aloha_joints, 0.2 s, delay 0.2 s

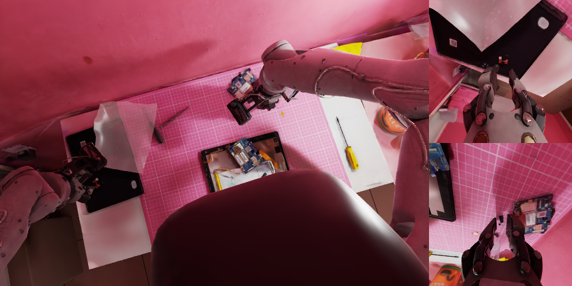R joints 4 -60 -40 -73 -45 -43 18, 429 -189 11, -6 17 -98, 96 29 -1, 20. L joints 33 -16 -8 -105 35 -24 -47, 320 343 56, 8 -15 -99, -88 -47 0, 21. Camera 189 13 1015, 15 -4 -99, -27 -96 0
[0.582, -0.271, -0.133, -1.829, 0.612, -0.423, -0.813, 0.17, 0.070, -1.046, -0.699, -1.268, -0.786, -0.753, 0.306, 0.17]

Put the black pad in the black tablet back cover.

[0.582, -0.271, -0.133, -1.829, 0.612, -0.423, -0.813, 0.18, 0.066, -1.051, -0.701, -1.262, -0.788, -0.752, 0.305, 0.02]
